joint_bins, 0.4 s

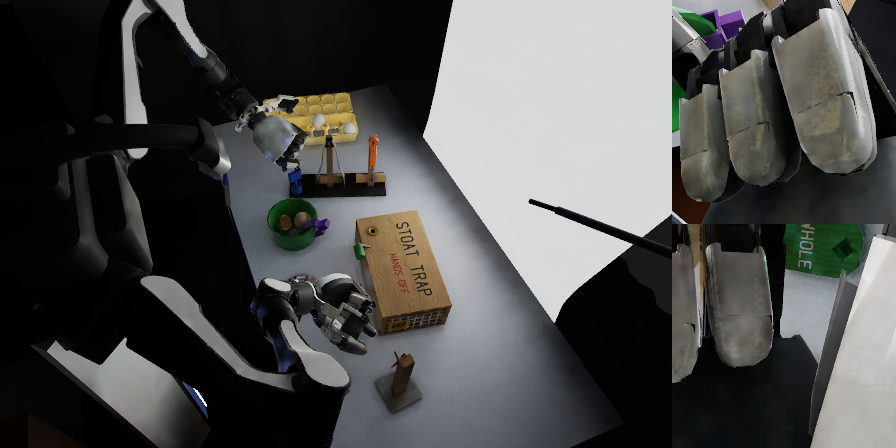R joints -40 -60 22 -84 -57 -46, 324 -214 105, 19 -74 -65, -61 -60 51, 44, tips 33 107 70, 35 38 76, 22 72 5, 35 72 -11, 51 70 -24. L joints 77 -28 49 32 -67 79, 345 278 138, 0 0 -100, 26 -96 0, 28, tips 37 -99 72, 37 -44 73, 19 -71 12, 34 -70 -2, 41 -78 -26. Camera 122 -570 1023, 22 56 -80, 93 -37 0

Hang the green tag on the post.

123 138 125 97 143 200 163 128 130 128 128 126 129 128 128 128 128 128 128 128 128 128 128 128 128 128 128 128 91 128 128 128 128 128 128 128 128 128 128 128 128 128 128 128
